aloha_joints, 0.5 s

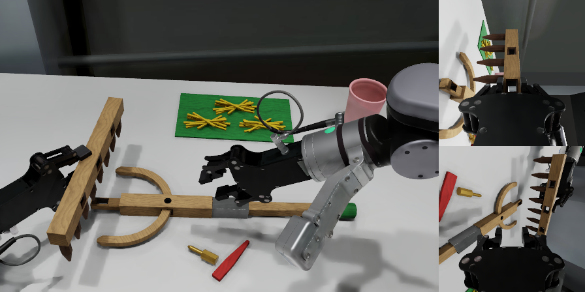R joints 70 38 -91 -80 -31 -31 11, 489 2 107, 20 79 -58, 7 58 81, 30. L joints -14 46 35 -77 -126 28 -22, 527 182 106, 72 -70 -1, 1 -1 100, 24. Camera 89 35 577, 71 -6 -71, -3 -100 5
[-0.250, 0.796, 0.616, -1.339, -2.203, 0.491, -0.377, 0.36, 1.217, 0.669, -1.594, -1.397, -0.538, -0.547, 0.196, 0.45]

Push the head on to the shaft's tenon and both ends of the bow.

[-0.274, 0.791, 0.604, -1.258, -2.200, 0.507, -0.411, 0.00, 1.210, 0.595, -1.570, -1.288, -0.130, -0.494, 0.462, 0.46]
